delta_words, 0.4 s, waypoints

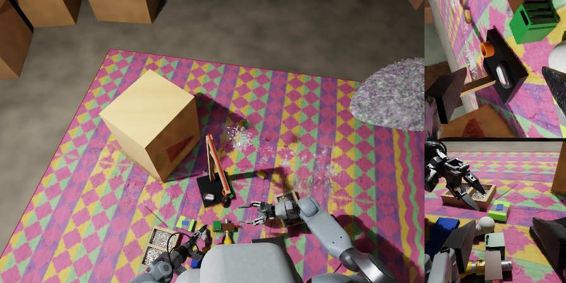R 102 1270 307, -95 31 -1, -1 -1 100, 62. L -75 1354 256, 54 48 69, -38 87 -31, 75. Camera 1476, -2 88 48, 100 2 0

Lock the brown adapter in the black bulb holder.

R right 1 down 162 near 19 tipaway 1 ccw 2 tipright 20 close 1 L left 2 up 15 away 2 tipaway 3 cw 2 tipright 17 open 1
